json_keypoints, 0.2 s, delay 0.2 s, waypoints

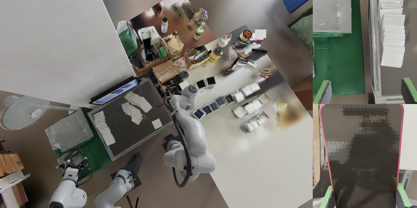R 389 -554 200, -1 15 -99, -99 -13 -1, 78. L 344 373 380, 45 1 -89, 3 -100 0, 91. Camera 319 -275 1364, 13 -7 -99, -49 -87 0
{"right": {"points": [390.2, -571.7, 319.1, 437.8, -547.9, 200.8, 340.2, -560.6, 200.0]}, "left": {"points": [290.2, 371.9, 486.8, 346.0, 317.9, 379.8, 342.8, 428.7, 379.7]}}

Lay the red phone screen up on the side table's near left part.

{"right": {"points": [328.8, -576.3, 293.9, 359.7, -559.8, 175.5, 302.0, -566.4, 173.8]}}
